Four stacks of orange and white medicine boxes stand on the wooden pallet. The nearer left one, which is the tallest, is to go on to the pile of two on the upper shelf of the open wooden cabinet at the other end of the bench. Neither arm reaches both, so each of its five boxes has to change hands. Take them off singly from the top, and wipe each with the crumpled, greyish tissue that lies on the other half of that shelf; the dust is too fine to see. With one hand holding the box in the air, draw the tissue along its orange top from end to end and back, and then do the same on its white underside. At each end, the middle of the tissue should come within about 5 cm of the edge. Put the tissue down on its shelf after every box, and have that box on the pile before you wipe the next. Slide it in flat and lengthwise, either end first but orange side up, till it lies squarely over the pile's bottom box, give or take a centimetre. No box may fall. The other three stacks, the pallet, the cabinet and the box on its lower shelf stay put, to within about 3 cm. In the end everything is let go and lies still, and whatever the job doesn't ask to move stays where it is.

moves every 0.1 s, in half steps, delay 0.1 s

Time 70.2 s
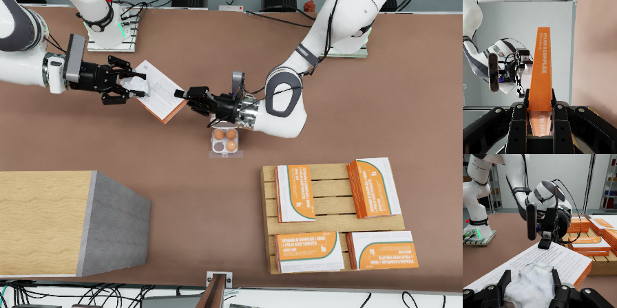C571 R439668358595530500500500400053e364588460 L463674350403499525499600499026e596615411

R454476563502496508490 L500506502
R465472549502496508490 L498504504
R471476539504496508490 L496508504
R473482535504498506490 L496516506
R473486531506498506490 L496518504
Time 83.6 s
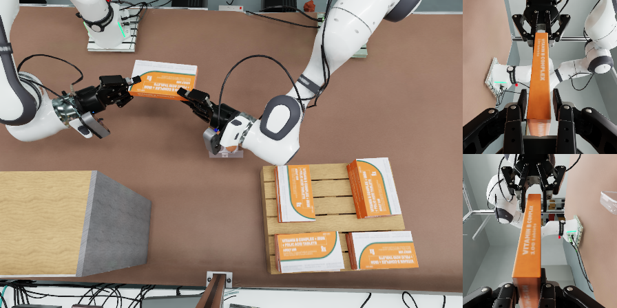C571 R436675364591500542500600501025e368602424 L464676353415502553499400501037e592629404

R494498494 L500502504
R494498494 L502502504
R496498494 L502504502
R498498496 L502504502
R498498496 L516502494
L528500483
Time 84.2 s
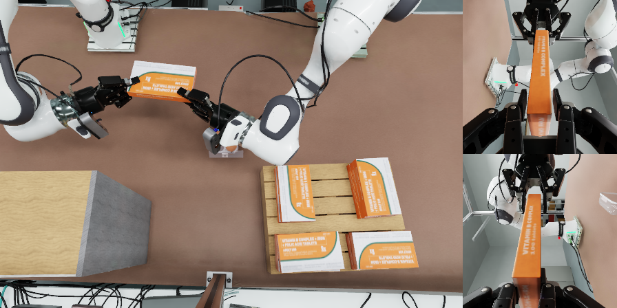C571 R435676363591500542500600501025e368602424 L464676354415502553498400501037e593629403

L569498458498500500514
L604498439498500498514
R496496496502504498490 L644502424494498488519
R490494492502512498490 L668508418487496476507
R474494483502530498490 L680512421483492462505
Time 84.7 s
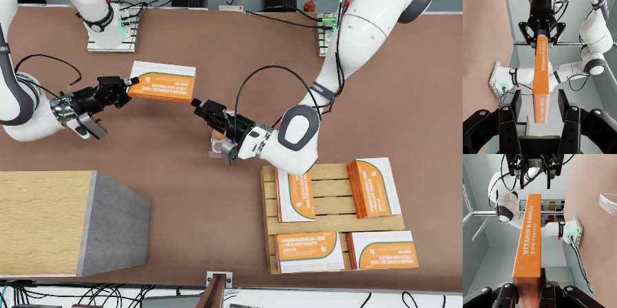C571 R434675363591500541500600500025e367601425 L478677342413503549497400501054e598627401

R457494475502548500490 L680510427481488450500
R441496473500564500490 L678508433481484444500
R429490478498574502490 L674510435480480440500
R426486486496580502490 L672516432480478440500
R426484490496580502490 L672520430480478440500
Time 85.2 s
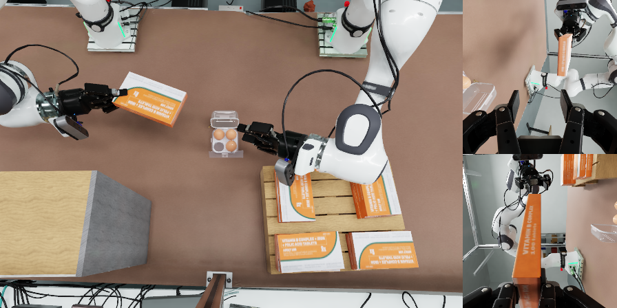C571 R426676352599498511501600503025e364598431 L510679324413533537469406512057e608617405

R428486494496580502490 L672524428480478440500
R428490496496580502490 L674524424481478442500
R428492496494580502490 L674522422481478442500
R426494496494578502490 L674522420481476442500
R426494496496576504490 L674520418481476442500
